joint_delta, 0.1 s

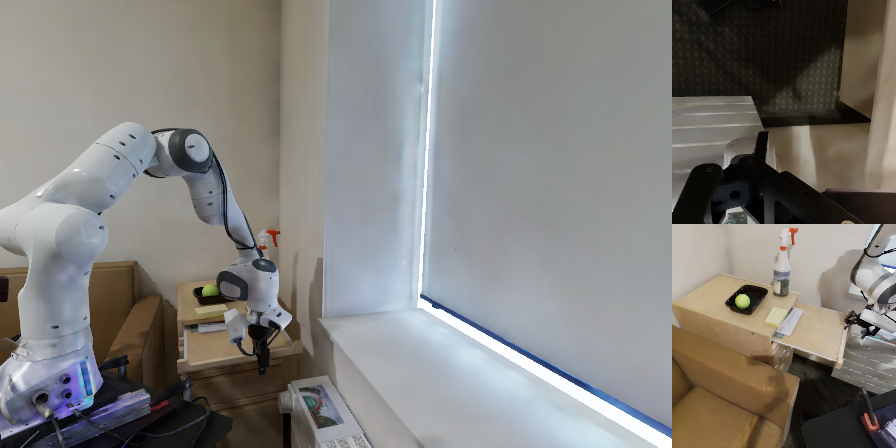R joints 2 46 -11 -123 77 161 -42, 493 -103 -51, 14 18 -97, 63 75 23, 89. Camera -373 -820 533, 88 46 -13, 47 -88 2

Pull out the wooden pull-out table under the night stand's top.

R512492468464466521518499
